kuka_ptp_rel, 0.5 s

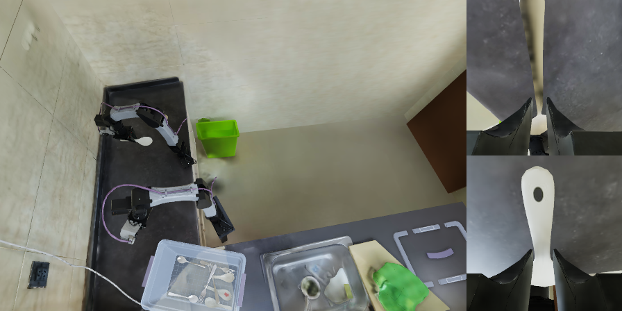R joints -37 101 82 -72 0 -3, 227 -401 100, -1 1 -100, -55 -83 0, 21. L joints -17 93 108 -86 -7 -64, 305 124 252, 34 2 -94, 70 -67 24, 14. Camera 81 564 1363, -23 -40 -89, -87 49 0

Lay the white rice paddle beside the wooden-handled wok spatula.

R: PTP_REL {A1 -8.01, A2 8.71, A3 9.04, A4 -0.40, A5 -0.08, A6 -3.07}
R: GRIP(0.0)
L: PTP_REL {A1 -4.02, A2 1.92, A3 -12.71, A4 9.66, A5 0.90, A6 1.08}
L: GRIP(0.0)
